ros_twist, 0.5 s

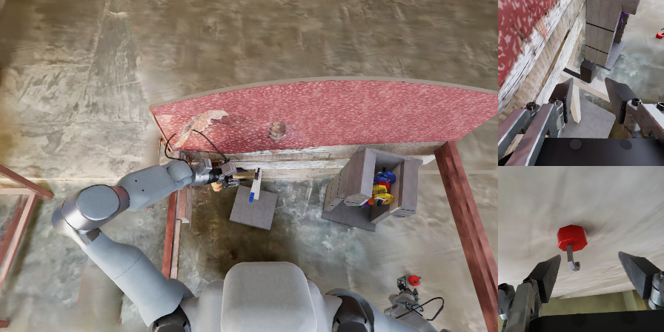R 94 -729 72, 45 -55 -70, 82 56 9, 69. L 489 31 469, 21 -79 -57, -97 -26 0, 38. Camera 53 30 1549, 40 -1 -91, -1 -100 0

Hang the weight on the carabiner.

right_twist: {linear: {x: -0.020, y: -0.021, z: -0.019}, angular: {x: -0.06, y: 0.11, z: -0.01}}
right_gripper: {position: 0.070}
left_twist: {linear: {x: 0.000, y: 0.000, z: 0.000}, angular: {x: 0.00, y: 0.00, z: 0.00}}
left_gripper: {position: 0.036}
